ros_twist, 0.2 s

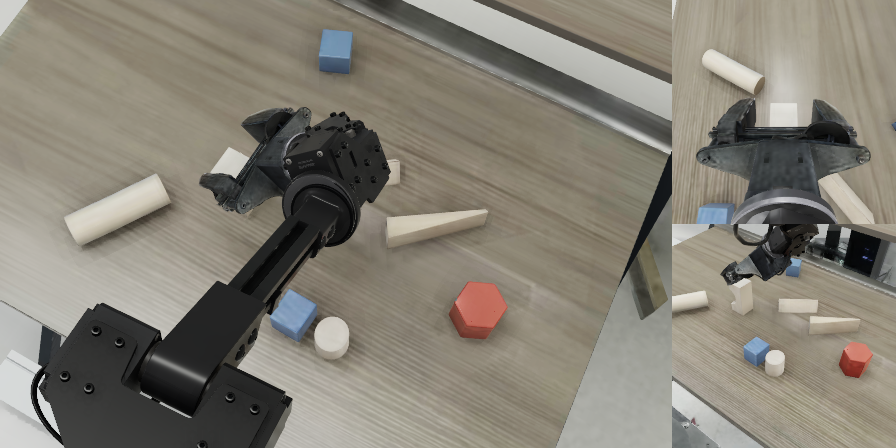R 297 133 89, 2 69 -72, 100 -2 0, 51. Camera 52 -99 761, 32 19 -93, 50 -87 0

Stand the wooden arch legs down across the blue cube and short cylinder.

twist: {linear: {x: 0.000, y: -0.001, z: -0.005}, angular: {x: 0.00, y: 0.00, z: 0.00}}
gripper: {position: 0.052}
